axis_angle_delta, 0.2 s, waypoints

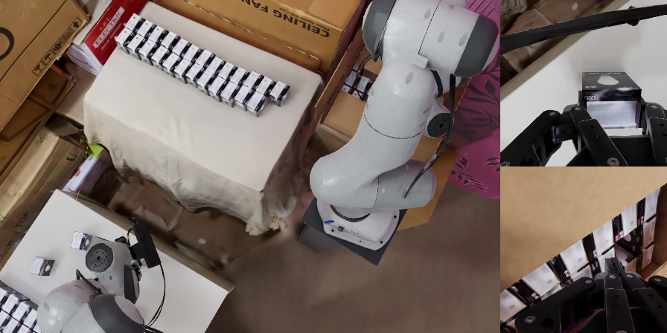R 55 -694 -36, 43 -44 -79, 82 -18 55, 0. L 443 134 -165, -1 -1 -100, -81 59 0, 44. Camera 124 -16 1362, 11 -18 -98, -86 -51 0

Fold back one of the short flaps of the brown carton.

right position: 0.1 -0.1 1.9; rotation: 0.40 -0.88 -0.24 0.3
left position: 0.0 0.0 0.3; rotation: -0.05 -0.99 0.11 0.1; gripper: 4.4
